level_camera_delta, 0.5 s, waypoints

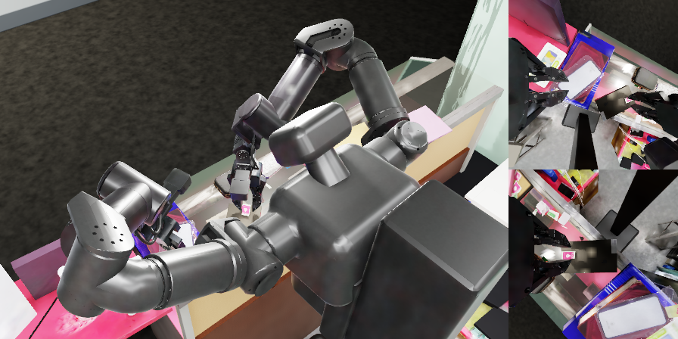R -20 1098 862, 0 100 -2, -99 0 15, 31. L -202 1031 670, 12 97 20, 86 0 -51, 21. Camera 1153, 0 74 67, 100 0 0

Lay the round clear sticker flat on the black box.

R542504559503570500499 L500500500500500500501
